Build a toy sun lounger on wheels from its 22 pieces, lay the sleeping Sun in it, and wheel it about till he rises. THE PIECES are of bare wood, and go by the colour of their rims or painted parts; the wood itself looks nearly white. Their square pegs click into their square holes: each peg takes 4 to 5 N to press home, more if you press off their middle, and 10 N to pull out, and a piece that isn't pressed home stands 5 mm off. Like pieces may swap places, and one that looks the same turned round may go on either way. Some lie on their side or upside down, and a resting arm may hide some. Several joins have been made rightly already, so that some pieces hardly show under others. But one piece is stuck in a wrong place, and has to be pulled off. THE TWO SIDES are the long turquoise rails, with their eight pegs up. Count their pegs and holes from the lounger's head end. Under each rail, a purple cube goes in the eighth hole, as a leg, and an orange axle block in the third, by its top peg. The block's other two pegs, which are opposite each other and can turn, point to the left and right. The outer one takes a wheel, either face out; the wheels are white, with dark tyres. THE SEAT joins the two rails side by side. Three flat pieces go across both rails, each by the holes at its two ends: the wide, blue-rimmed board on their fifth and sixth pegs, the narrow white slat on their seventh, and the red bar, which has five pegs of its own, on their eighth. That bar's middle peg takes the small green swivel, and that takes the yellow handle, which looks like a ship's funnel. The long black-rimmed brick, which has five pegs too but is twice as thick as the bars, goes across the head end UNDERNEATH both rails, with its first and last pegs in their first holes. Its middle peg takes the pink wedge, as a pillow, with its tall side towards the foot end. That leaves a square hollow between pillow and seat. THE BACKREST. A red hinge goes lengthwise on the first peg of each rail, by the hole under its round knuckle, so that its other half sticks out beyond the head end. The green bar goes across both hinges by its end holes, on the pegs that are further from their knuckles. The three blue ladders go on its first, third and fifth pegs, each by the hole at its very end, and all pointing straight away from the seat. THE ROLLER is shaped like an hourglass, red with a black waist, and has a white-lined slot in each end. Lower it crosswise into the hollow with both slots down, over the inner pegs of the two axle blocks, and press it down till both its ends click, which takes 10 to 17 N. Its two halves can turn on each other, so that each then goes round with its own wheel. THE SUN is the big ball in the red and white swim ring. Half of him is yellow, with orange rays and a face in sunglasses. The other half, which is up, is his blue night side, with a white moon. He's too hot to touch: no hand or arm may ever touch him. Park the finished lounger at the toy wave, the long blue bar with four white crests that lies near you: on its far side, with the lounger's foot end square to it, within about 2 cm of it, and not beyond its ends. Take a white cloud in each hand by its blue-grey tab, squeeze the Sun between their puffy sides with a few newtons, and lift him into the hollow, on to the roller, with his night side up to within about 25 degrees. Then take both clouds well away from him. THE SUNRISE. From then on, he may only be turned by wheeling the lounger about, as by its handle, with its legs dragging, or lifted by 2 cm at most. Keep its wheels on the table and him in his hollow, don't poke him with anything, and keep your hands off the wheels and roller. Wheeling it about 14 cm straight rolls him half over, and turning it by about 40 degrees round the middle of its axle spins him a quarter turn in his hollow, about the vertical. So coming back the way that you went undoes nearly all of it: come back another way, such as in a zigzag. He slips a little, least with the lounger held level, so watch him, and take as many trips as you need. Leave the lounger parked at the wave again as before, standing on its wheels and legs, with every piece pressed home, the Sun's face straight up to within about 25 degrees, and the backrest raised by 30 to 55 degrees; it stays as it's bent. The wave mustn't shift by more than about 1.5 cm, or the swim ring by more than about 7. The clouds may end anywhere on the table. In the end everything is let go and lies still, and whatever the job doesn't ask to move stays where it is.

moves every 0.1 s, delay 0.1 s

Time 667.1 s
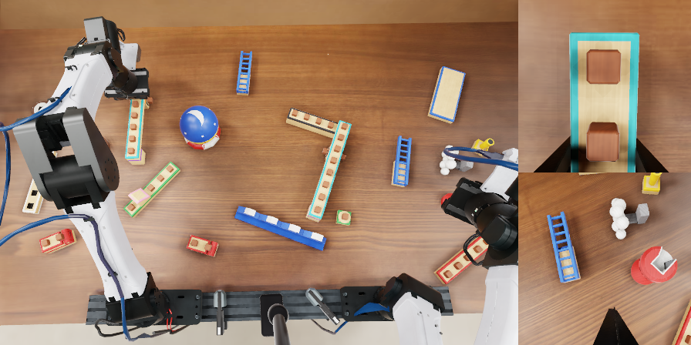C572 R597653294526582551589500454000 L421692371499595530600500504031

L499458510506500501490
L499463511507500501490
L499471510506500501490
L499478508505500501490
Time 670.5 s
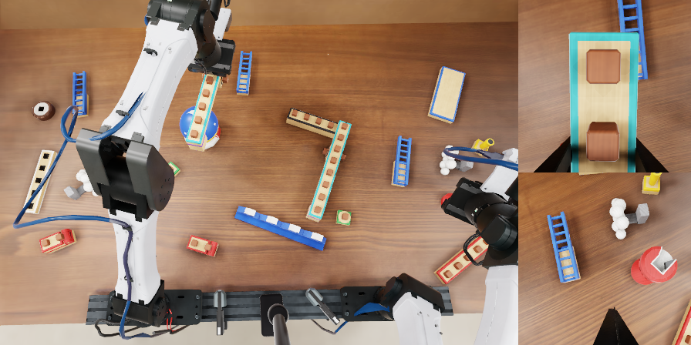C572 R597653294526582551589500454000 L477660368507594534598500479031

L534510483498501501490
L533517481497501502490
L532521479497501502490
L531522478497501502490
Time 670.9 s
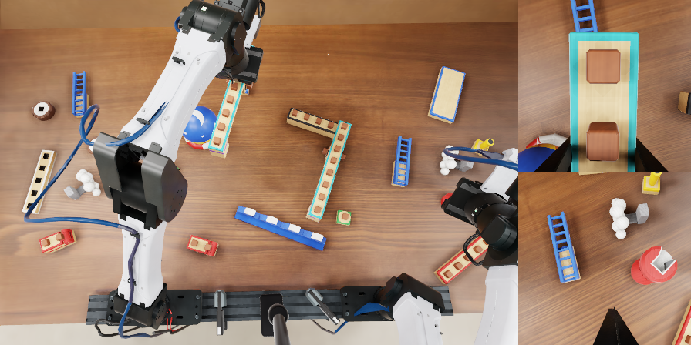C572 R597653294526582551589500454000 L491660363509593535597500474031

L530522477497501502490
L529523477498501502490
L528525477498501502490
L525528476497501502490
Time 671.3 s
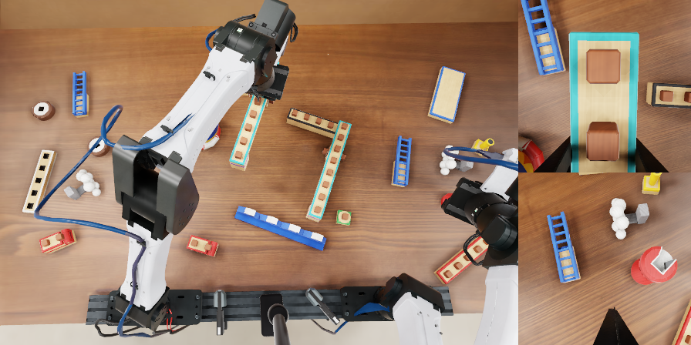C572 R597653294526582551589500454000 L504664356511593534595500469031

L522530477497501502490
L518530479497500502490
L510524483497499503490
L505522486498499503490
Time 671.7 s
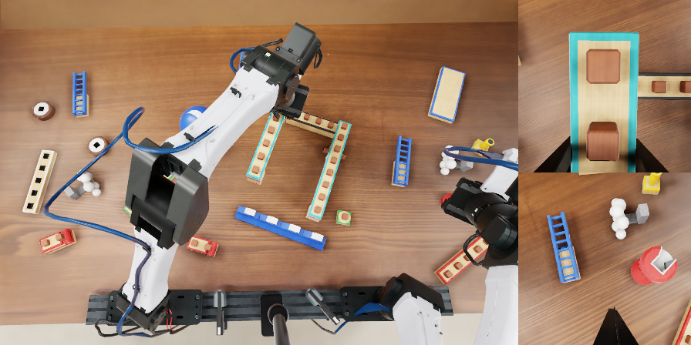C572 R597653294527582551589500454000 L514671350513593533593500464031

L502523490498498502490
L500524490498498503490
L500523490497498503490
L499521490498499503490
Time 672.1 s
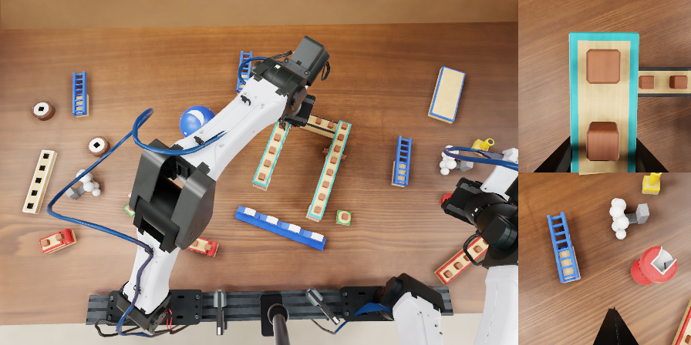C572 R597653294526582551589500454000 L517674348513593534593500464031

L497519492498499503490
L495520492497498503490
L495518494497498503490
L496520494497498502490
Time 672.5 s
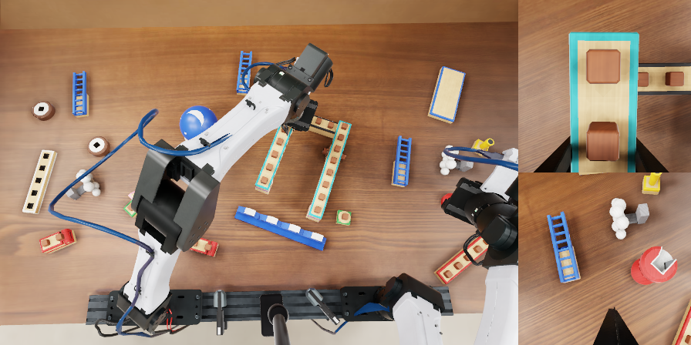C572 R597653294527582551589500454000 L519676346514593534593500463031

L496522493497499503490
L495522492497499503490
L494519493497499503490
L493517494497498503490
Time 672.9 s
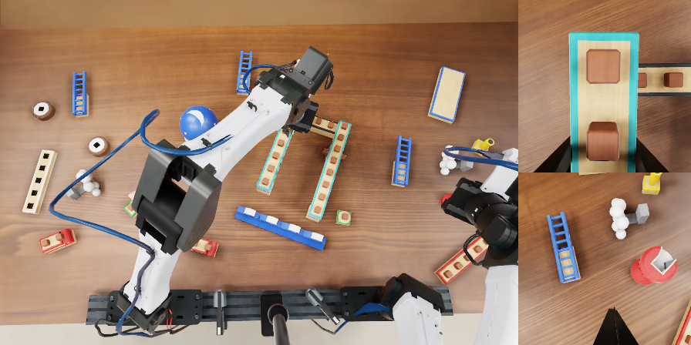C572 R597653294527582551589500454000 L519678346514593534593500463031

L493515494497498503490
L493515494497498503490
L493515495497498503490
L495512496498499503490
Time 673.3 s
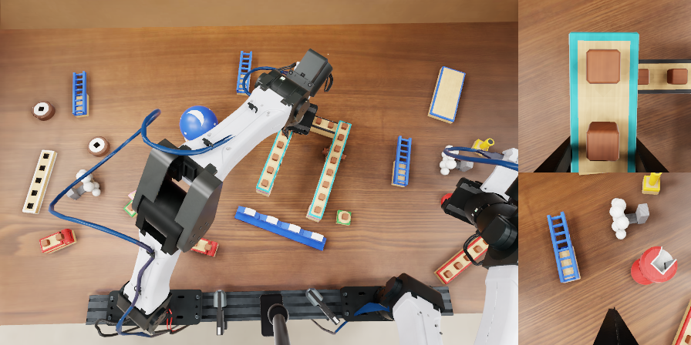C572 R597653294527582551589500454000 L519679345513593533593500463031

L497508498
L498507498
L499506499
L500505499
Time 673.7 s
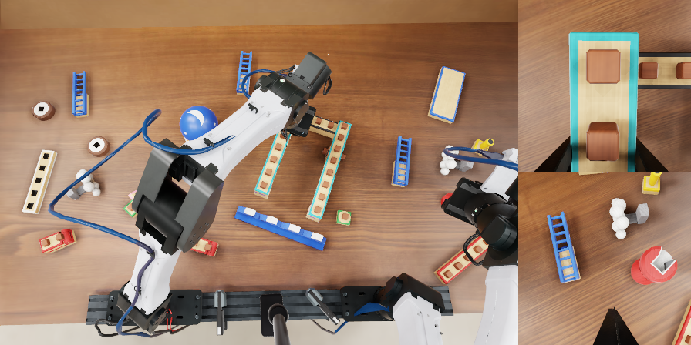C572 R597653294527582551589500454000 L518681345511594533593501464031

L500504500
L500504500
L500504500
L500504500
L500504500
L500504500
L500504499
L500503499
L500503499
L500503499
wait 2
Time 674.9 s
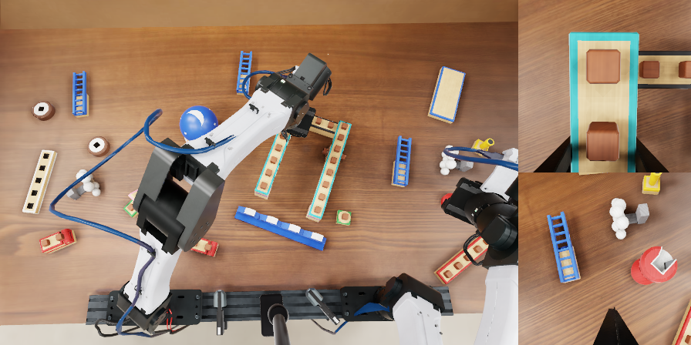C572 R597653294527582551589500454000 L518682345511594532593502464031

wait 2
L500505500
L501509500499500500490
L500509499
L500510499
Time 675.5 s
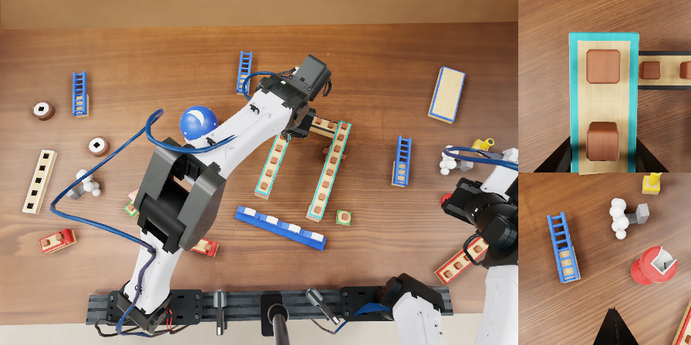C572 R597653294527582551589500454000 L518683345511594532593502464031

L501509499
L502509499499499500490
L501509499
L501508499
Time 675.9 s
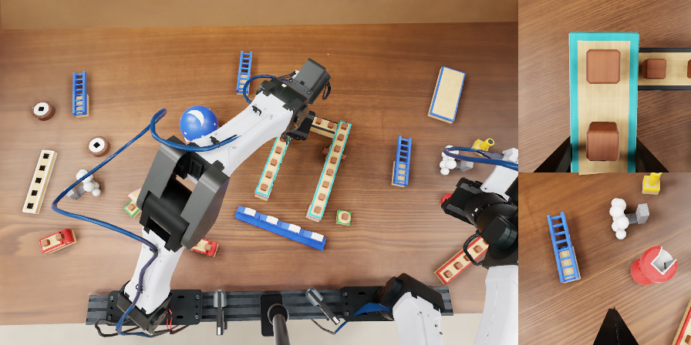C572 R597653294527582551589500454000 L518686345510594531593502464031

L501507500
L500505500
L500504499
L500502499
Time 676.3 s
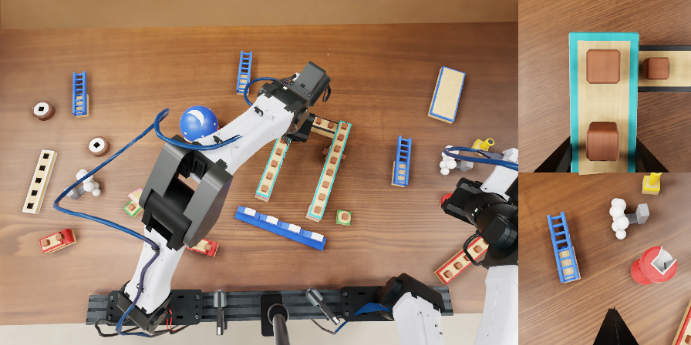C572 R597653294527582551589500454000 L518688344510594531593502464031

hold
hold
hold
hold
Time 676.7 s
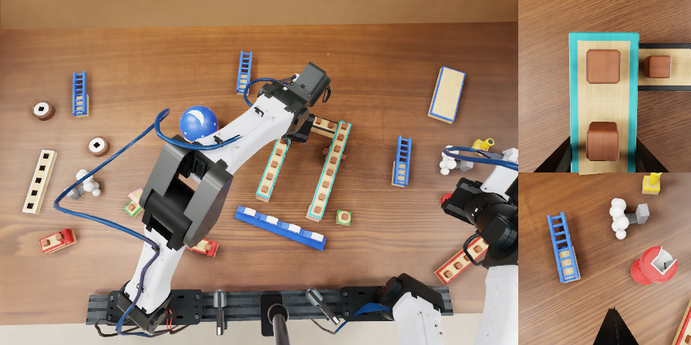C572 R597653294527582551589500454000 L518688344510595531593502464031

L499502501
L497503502499499500490
L497505502
L497505501
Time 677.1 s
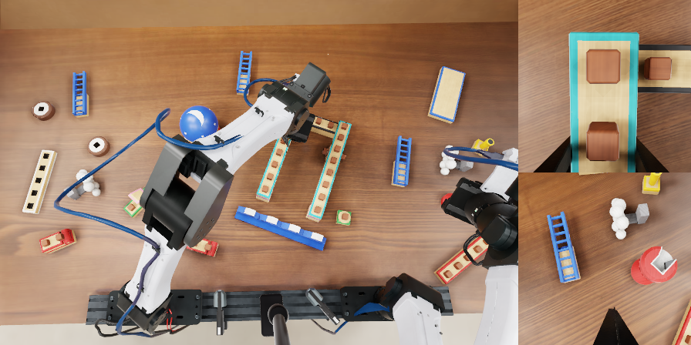C572 R597653294527582551589500454000 L518689344510595531594502465031

L498503501498500500490
L497503501
L498502501
hold
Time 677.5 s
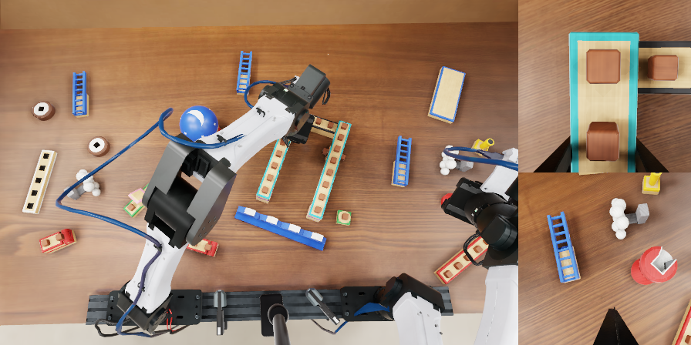C572 R597653294527582551589500454000 L518691344509595530594502465031

hold
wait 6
L500499501
L500499502
hold
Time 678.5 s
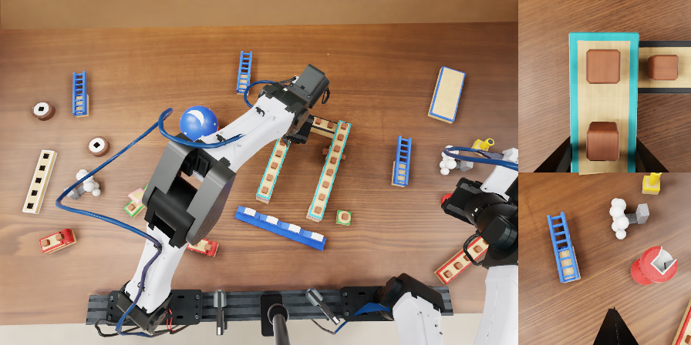C572 R597653294527582551589500454000 L518690344510595529594501465031

hold
hold
hold
L501503500503500500490
L503506499504499498490
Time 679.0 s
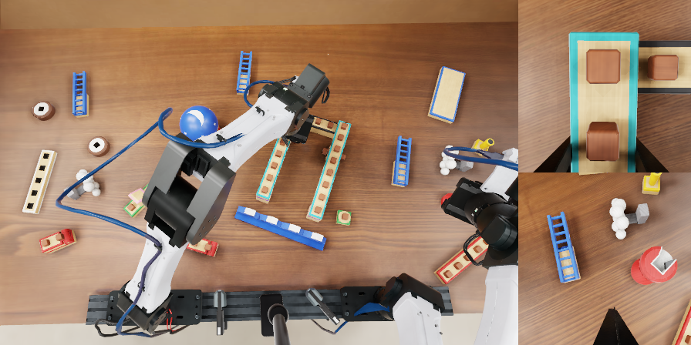C572 R597653294527582551589500454000 L518690344510595529594501465031

L501512496502499499490
L497515490
L495518487497500503490
L494523486496500503490
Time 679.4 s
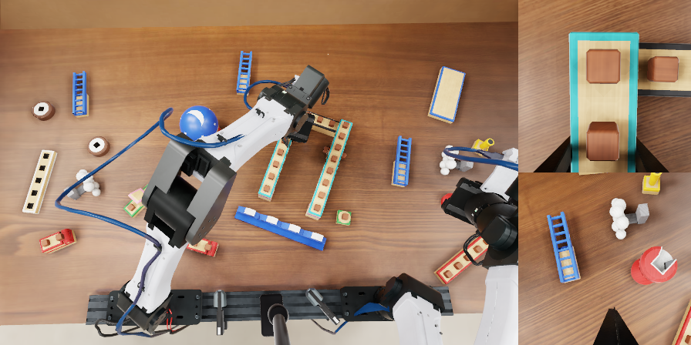C572 R597653294527582551589500454000 L519691346512594533594500465031

L494527485495500504490
L493531483494500504490
L493531483494500504490
L493531483494500504490
L494523486496500504490
L495515488497500503490
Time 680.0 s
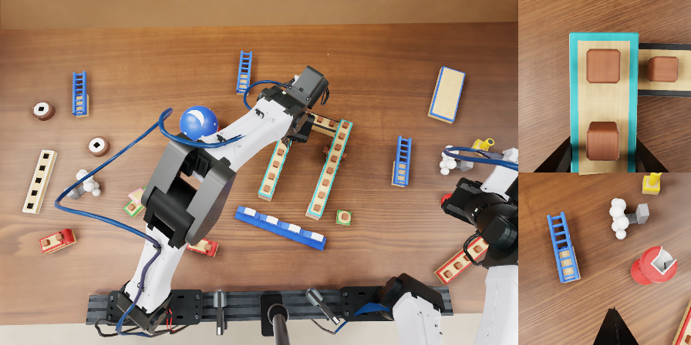C572 R597653294527582551589500454000 L519691346513594533594500465031

L496509490498500502490
L498503491499500502490
L498504491499500502517
L498504491499500502517
L498504492499499502515
L497504492
L498503493
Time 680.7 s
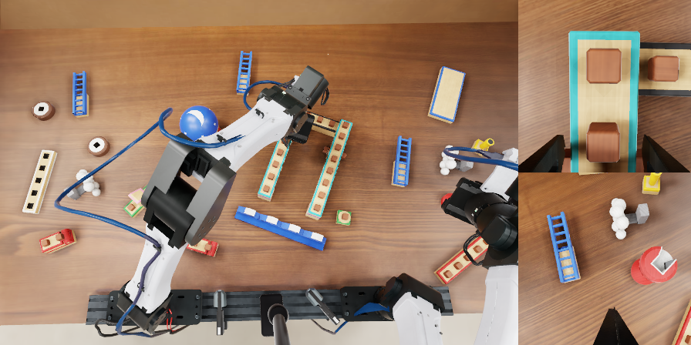C572 R597653294527582551589500454000 L519691346512594533594500465047

L498503493
L498502495
L499500496
L499500496
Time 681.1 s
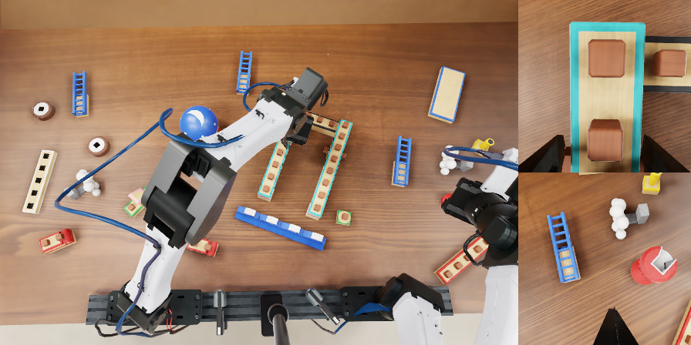C572 R597653294527582551589500454000 L519692345511594532594501465047

L499499496
L499499496
L501497498
L502494500
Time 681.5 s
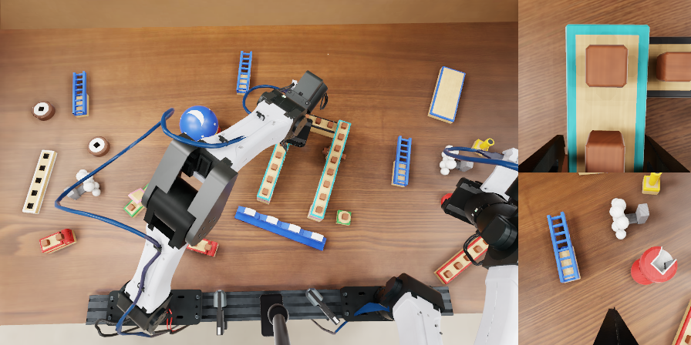C572 R597653294527582551589500454000 L518694344510594532594502466047

L502495500
L502495500
L502495500
L502495501
L502495501
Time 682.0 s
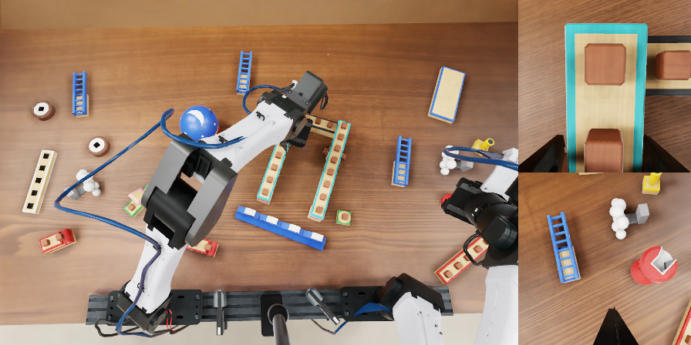C572 R597653294527582551589500454000 L518693344509594532594502466047

L502496502
L502496502
L502497502
L501491502
L501486501501501498500
L501478500
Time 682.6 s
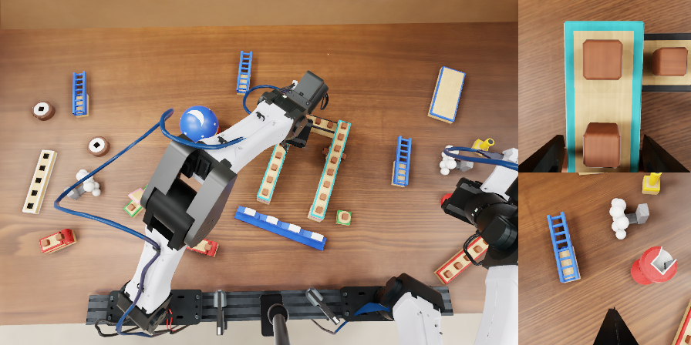C572 R597653294527582551589500454000 L518692343509594532594502466047

L501472500
L501469501
L503466503503500499500
L509470516507497497500
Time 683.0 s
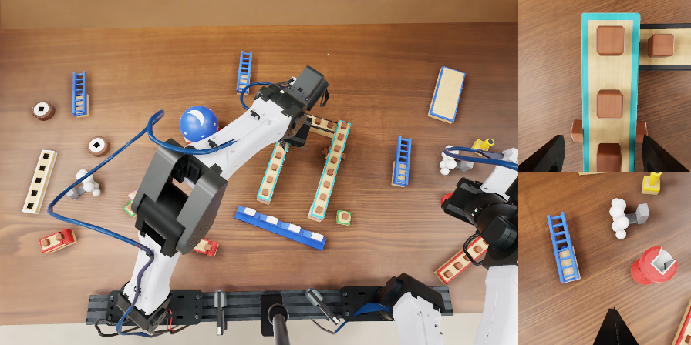C572 R597653294527582551589500454000 L516685341509595530594502466047

L513475525511495496500
L510484523509495496500
L507491523509494498500
L506495523508493498500
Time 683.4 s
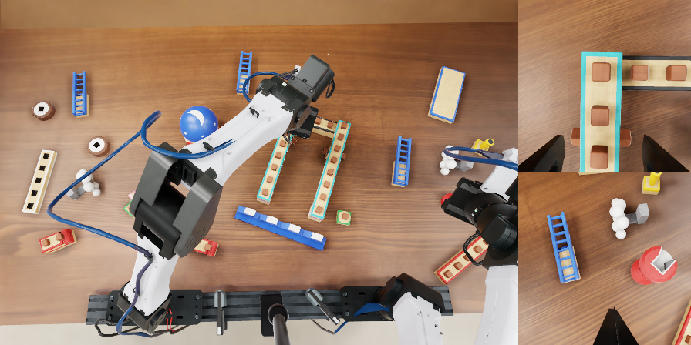C572 R597653294527582551589500454000 L519679344512593536595500468047

L506496525508493498500
L505501522507494499500
L503506518505495500500
L502509516504495501500
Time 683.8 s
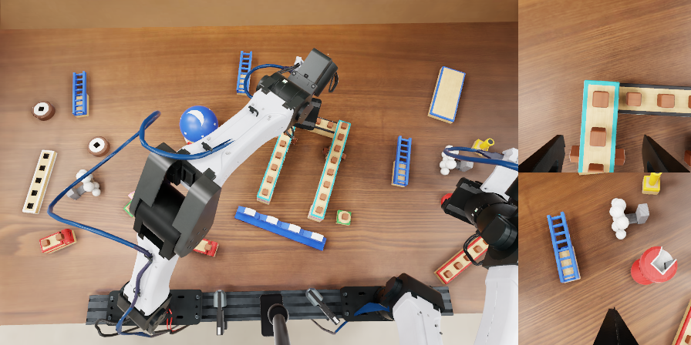C572 R597653294527582551589500454000 L521675349514589543596498472047

L502510517504495501500
L503510518504495501500
L503512519504495501500
L502514516503495501500
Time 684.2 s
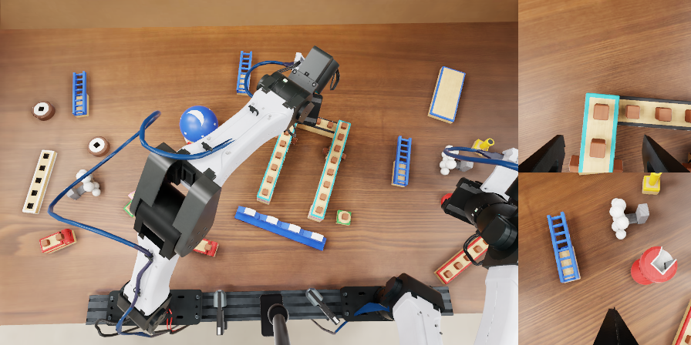C572 R597653294527582551589500454000 L522674351514587547597498474047

L501515513501496502460
L500515511501497502460
L500515510500497502475
L499515509500497503495
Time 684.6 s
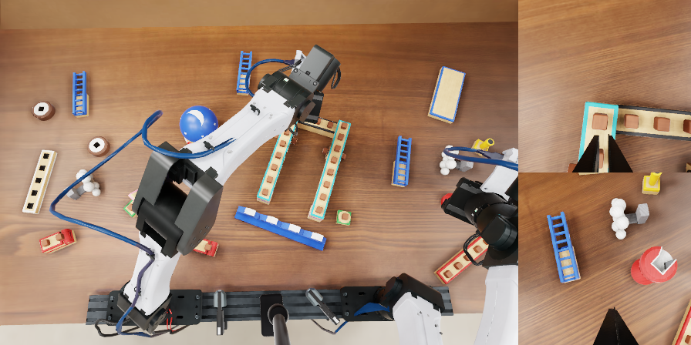C572 R597653294527582551589500454000 L522674353514586548597497476003

L499515509500498503500
L498514506500498503500
L498508504
L499501504
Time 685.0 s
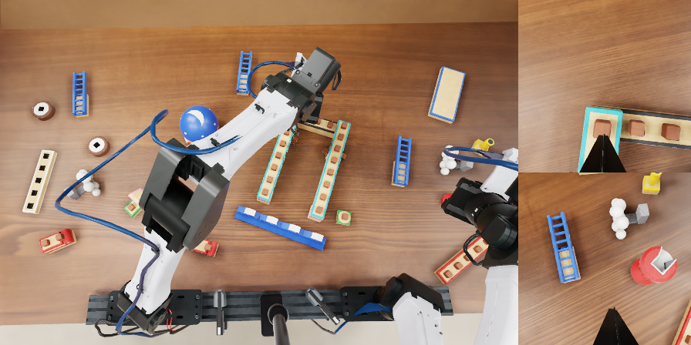C572 R597653294527582551589500454000 L522677354511587548597500477000

L500498503
L501498502
hold
hold
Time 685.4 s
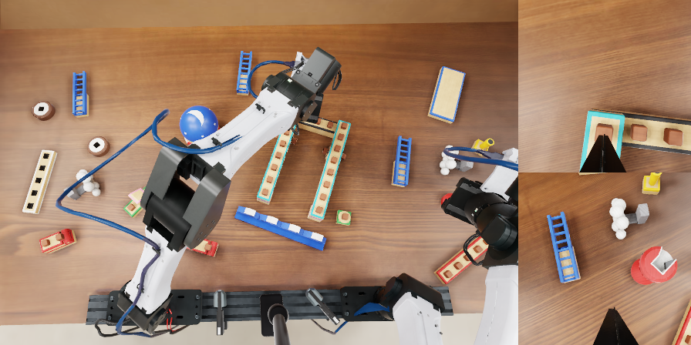C572 R597653294527582551589500454000 L522677355511587549598500478000

hold
L499506500
L498511501
L498516500
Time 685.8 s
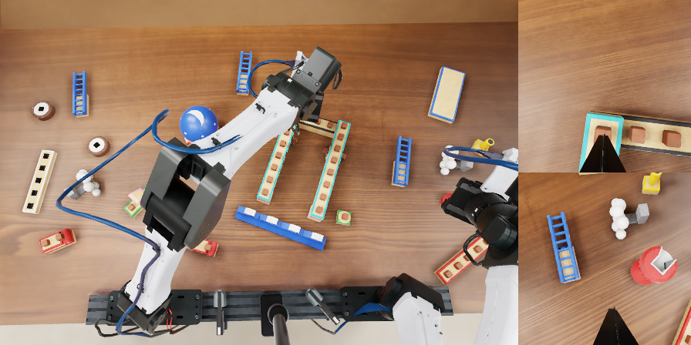C572 R597653294527582551589500454000 L523677355512586550598500478000

L496521496
L494524493496500502500
L494523492496500503500
L494521493496500502500
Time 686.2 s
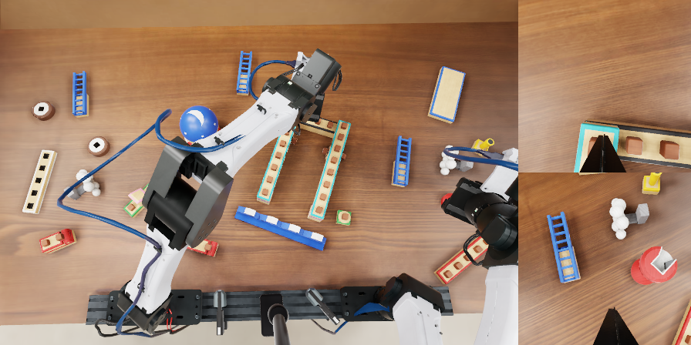C572 R597653294527582551589500454000 L524679356513585551598499478000

L494520493496500502500
L493523492495501503500
L493527490495501503500
L492529489494501503500
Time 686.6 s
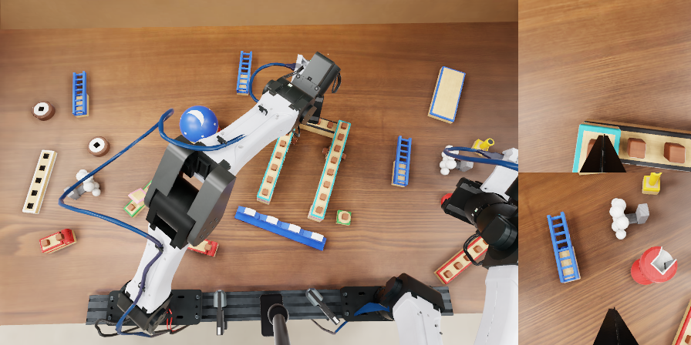C572 R597653294527582551589500454000 L524682356512585551598499478000

L491530488493501504500
L491533486492501504500
L490538485491501505500
L491537487491501505500
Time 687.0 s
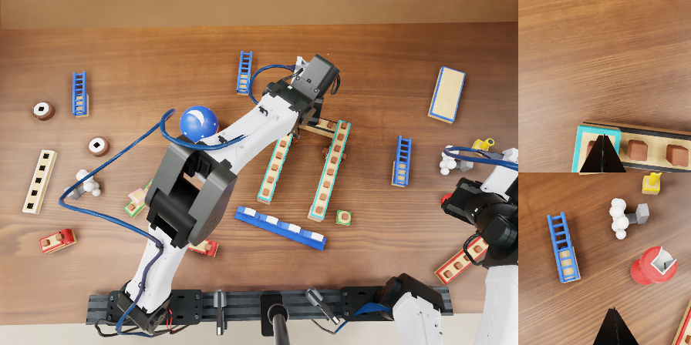C572 R597653294527582551589500454000 L524682357513585551598499478000

L491535488491501505500
L491533489492501505500
L492533491492501504500
L493524489493501504500
L495516488495501503500
L495510490496501502500
L496504491497501502500
L496492492497501502500
L495480492497501502500
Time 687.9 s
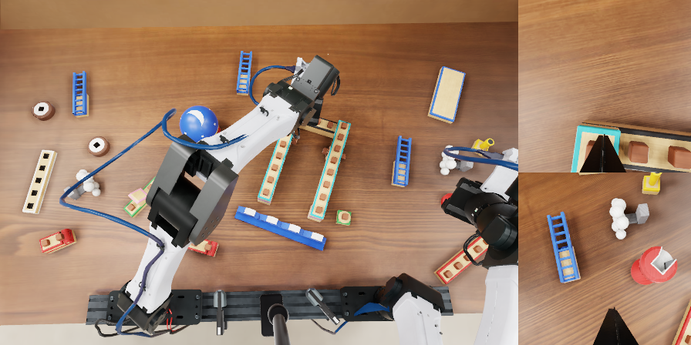C572 R597653294527582551589500454000 L523683356512585551598499478000

L496475494
L501470499
L502473500502501497500
L501478500502501498500
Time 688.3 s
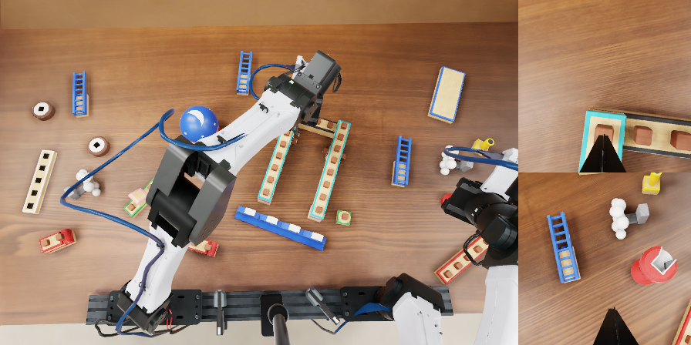C572 R597653294527582551589500454000 L522681355509588547598502478000

L500482499
L501481499502501498500
L501482499502501498500
L501482499502501498500
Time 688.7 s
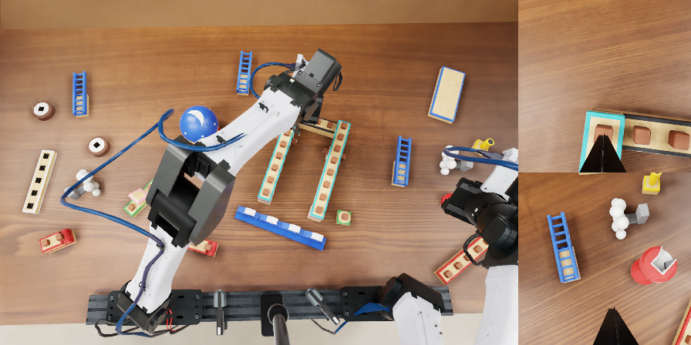C572 R597653294527582551589500454000 L522680355509588547598502478000

L501482499502501497500
L501484500502501497500
L501489499
L501497498
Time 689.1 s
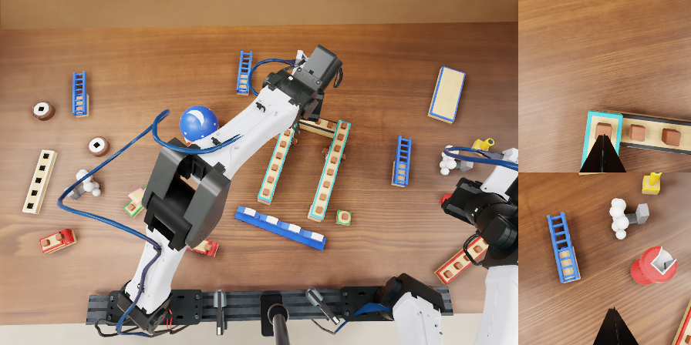C572 R597653294527582551589500454000 L522675355511586549598500478000

L501504498
L500506498
L500506498
L500506499
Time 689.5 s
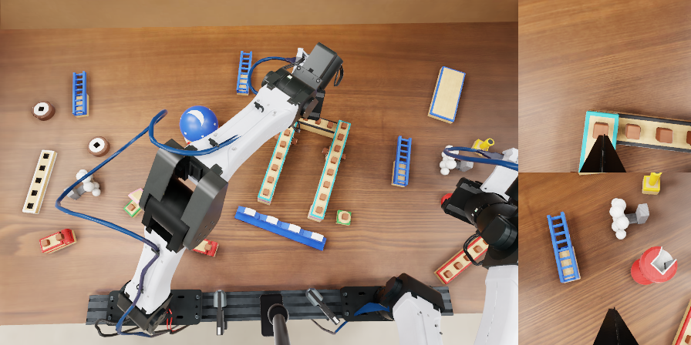C572 R597653294527582551589500454000 L523674355512586549597499477000

L499506499
L499506499
L499505499
L499506499
L499505499
L499505499
L499504499
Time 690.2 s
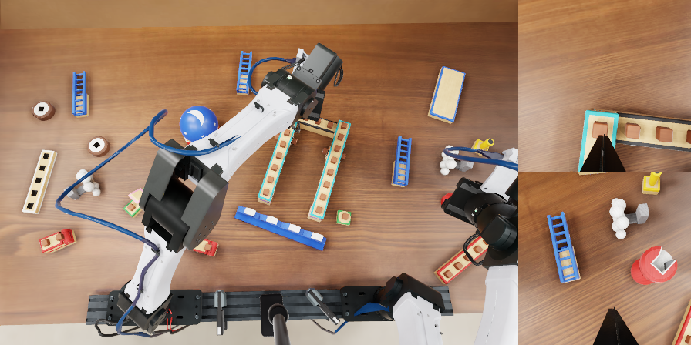C572 R597653294527582551589500454000 L523675355512586549597499477000

L499503499
L500502500
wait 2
R504496512499499500540 L487496504500498501500
R509492523499499500540 L474490507500496501500
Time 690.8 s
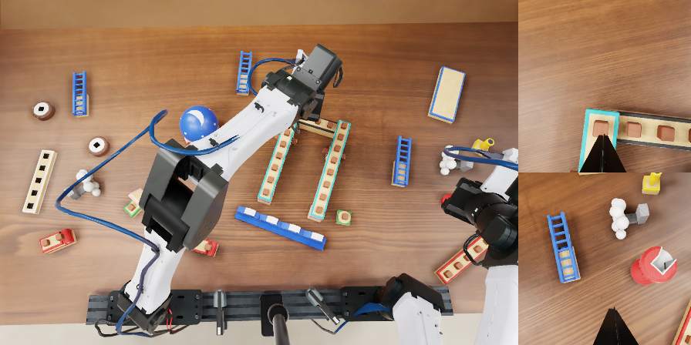C572 R597654294526582551589500454009 L522675354512587548597499477000

R514488534500498500540 L461485508500494500500
R516484539501498499540 L454476508501494499500
R515484540502498499539 L455466507502494498500
R510487529502498499519 L471468505503497498500
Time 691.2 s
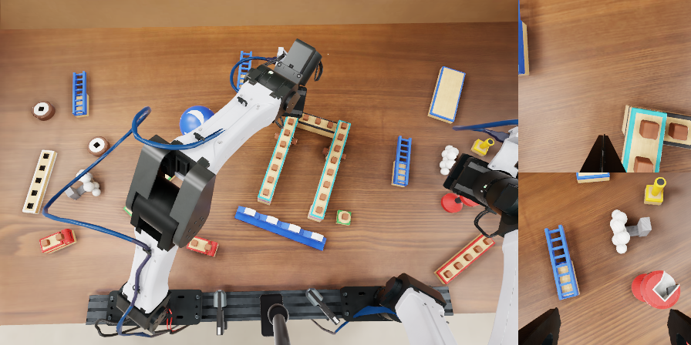C572 R602654304524584548589500455077 L511675357507588547599501483000

R510488529502498499500 L472472501503497498500
R512489534502498499500 L468477498501497499500
R514491541502498499500 L460476499501495499500
R509493530 L468476501502496499500
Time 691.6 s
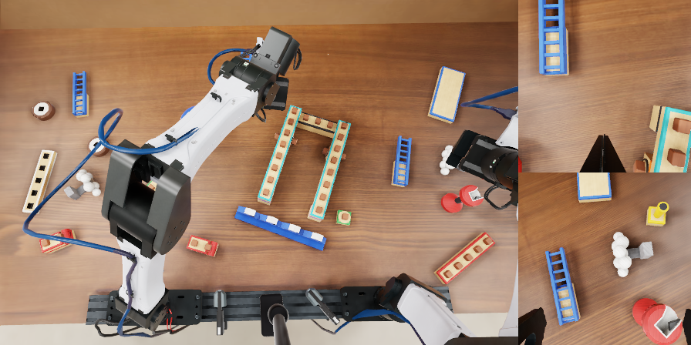C572 R606653313523585548590500456088 L501670357506587548599500487000

R509495529 L468475499502496499500
R511495534502498499500 L466477495502496499500
R513498541 L460477493501496499500
R509498530 L468478496502496499500
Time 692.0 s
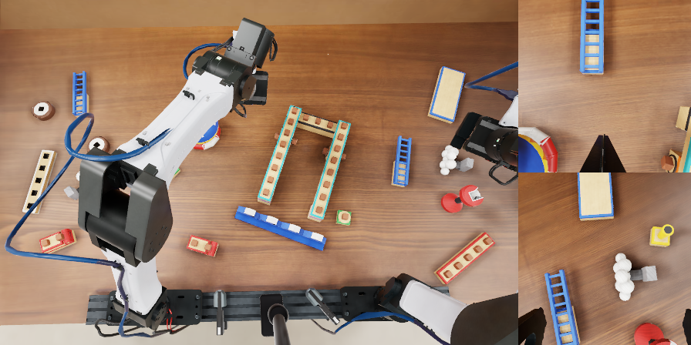C572 R610654323523585547590500457088 L490665357504587549600500493000

R508500530 L469478495502496499500
R510500534502498499500 L467480491502496499500
R512504541 L461479488501496499500
R507504529 L468480492502496499500
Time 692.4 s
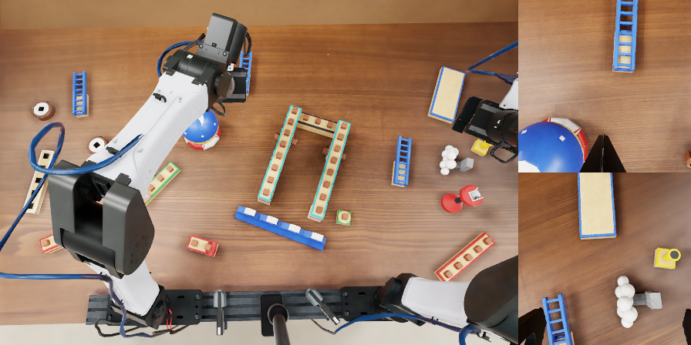C572 R614657332522585547591500458088 L479661356501587549600500498000

R506505529 L469480490502496499500
R508505533502498499500 L468483487501496499500
R510509540 L461482484501495499500
R506509528 L470483489502496499500
